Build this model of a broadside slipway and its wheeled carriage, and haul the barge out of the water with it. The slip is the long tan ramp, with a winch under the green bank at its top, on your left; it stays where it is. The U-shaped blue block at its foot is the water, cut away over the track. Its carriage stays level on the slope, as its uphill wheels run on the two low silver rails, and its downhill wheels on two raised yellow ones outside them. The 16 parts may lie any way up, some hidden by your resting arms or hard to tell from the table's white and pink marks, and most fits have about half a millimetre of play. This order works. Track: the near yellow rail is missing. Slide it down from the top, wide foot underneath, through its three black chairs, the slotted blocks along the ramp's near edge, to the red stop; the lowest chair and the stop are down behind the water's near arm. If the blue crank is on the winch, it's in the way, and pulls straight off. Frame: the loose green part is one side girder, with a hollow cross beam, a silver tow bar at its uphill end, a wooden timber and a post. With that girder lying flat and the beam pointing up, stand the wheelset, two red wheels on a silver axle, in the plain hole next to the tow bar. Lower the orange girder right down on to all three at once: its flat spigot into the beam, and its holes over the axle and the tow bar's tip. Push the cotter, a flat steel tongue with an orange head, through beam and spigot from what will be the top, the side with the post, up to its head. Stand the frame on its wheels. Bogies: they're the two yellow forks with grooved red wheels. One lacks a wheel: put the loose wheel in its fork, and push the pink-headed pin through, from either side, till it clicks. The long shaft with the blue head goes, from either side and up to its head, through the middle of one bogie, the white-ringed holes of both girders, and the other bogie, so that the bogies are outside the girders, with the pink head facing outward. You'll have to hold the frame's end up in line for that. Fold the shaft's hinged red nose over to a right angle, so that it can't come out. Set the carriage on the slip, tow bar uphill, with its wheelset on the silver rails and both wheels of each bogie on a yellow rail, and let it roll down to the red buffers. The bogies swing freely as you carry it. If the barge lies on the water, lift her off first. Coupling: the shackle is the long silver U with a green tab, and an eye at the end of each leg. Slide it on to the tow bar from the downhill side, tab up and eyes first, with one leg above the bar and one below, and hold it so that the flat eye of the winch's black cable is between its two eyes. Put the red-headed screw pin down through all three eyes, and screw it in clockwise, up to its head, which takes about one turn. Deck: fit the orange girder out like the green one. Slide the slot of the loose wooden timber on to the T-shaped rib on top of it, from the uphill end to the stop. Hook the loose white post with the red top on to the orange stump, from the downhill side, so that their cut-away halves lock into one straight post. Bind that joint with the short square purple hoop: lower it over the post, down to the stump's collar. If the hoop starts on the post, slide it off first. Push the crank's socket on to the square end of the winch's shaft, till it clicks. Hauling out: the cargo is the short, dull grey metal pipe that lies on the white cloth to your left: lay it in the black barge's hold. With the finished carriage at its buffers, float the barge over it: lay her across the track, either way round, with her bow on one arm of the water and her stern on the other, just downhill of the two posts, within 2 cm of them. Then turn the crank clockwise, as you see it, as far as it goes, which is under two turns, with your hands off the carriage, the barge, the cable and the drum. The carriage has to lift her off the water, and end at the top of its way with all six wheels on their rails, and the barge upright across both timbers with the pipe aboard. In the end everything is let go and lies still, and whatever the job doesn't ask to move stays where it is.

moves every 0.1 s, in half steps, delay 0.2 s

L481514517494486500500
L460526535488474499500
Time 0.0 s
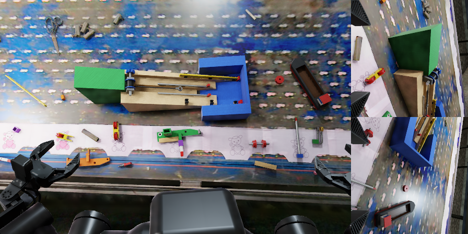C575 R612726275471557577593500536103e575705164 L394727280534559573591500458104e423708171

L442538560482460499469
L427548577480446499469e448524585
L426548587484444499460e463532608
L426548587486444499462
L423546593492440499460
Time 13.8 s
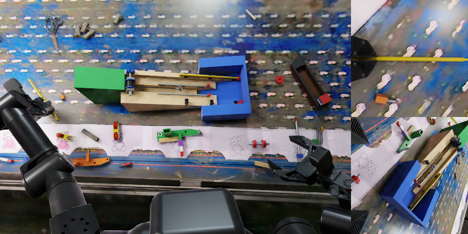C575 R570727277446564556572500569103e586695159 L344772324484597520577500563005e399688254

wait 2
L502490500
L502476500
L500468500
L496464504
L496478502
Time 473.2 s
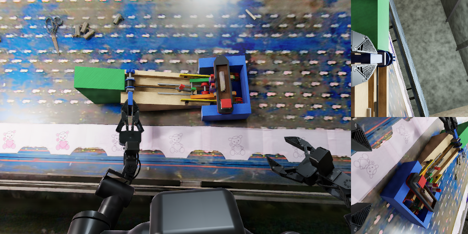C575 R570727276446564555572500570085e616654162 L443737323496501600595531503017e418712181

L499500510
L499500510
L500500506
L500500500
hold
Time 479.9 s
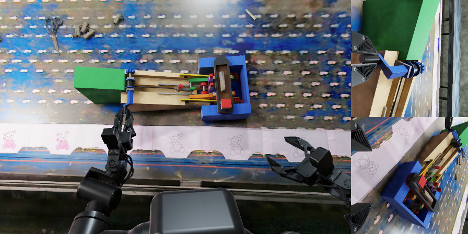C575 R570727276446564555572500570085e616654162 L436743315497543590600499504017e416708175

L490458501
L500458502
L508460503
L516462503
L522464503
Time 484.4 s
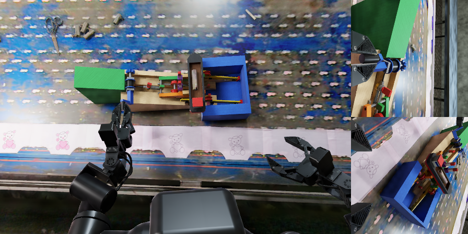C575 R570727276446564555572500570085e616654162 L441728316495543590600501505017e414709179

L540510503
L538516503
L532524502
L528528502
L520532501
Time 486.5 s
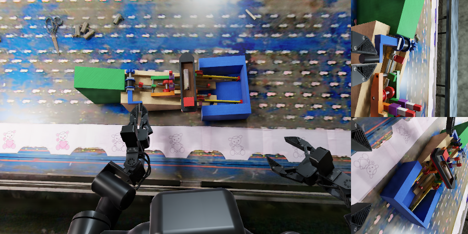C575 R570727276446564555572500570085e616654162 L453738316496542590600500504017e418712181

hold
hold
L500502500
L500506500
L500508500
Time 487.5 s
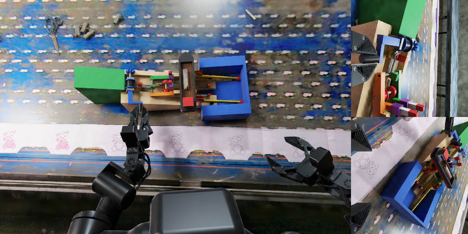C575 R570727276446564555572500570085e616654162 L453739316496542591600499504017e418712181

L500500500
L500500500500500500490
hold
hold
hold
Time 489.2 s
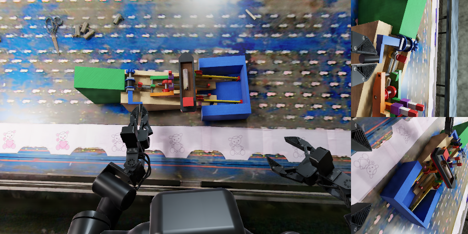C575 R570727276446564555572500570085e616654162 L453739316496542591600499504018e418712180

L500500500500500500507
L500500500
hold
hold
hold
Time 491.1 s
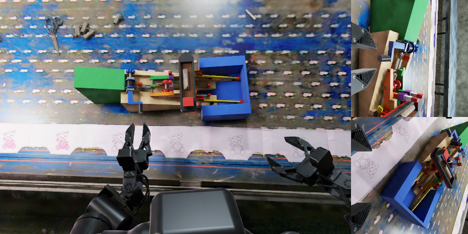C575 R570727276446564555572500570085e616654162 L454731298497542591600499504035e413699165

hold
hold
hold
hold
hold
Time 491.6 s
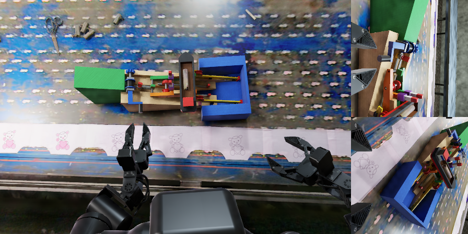C575 R570727276446564555572500570085e616654162 L454731298496542591600499504035e413699165

hold
hold
hold
hold
hold
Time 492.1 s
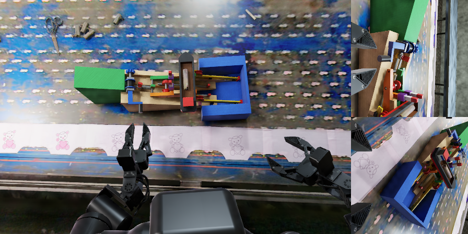C575 R570727276446564555572500570085e616654162 L454731298496542591600499504035e413699165

done
